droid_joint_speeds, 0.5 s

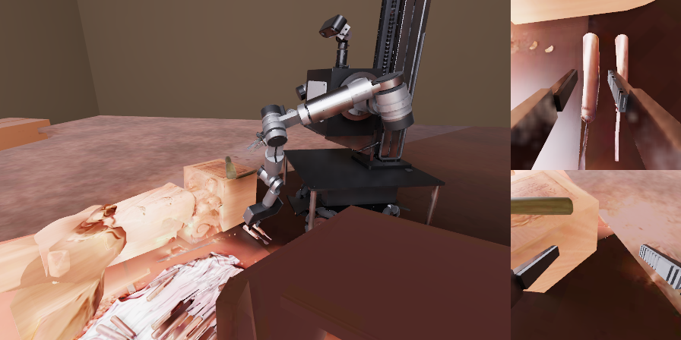R joints 65 -70 -69 -138 28 65 2, 317 -399 294, 79 0 -62, 0 -100 0, 92. L joints -155 -106 49 65 -35 -24 104, 336 6 46, 25 -45 -86, -87 -50 1, 34. Camera 436 1045 702, -10 -93 -34, -99 10 0

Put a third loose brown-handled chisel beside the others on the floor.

[0.00, 0.00, 0.00, 0.00, 0.00, 0.00, 0.00, 0.00, -0.29, 0.25, -0.25, 0.56, -0.06, -0.26, 0.09, 0.64]
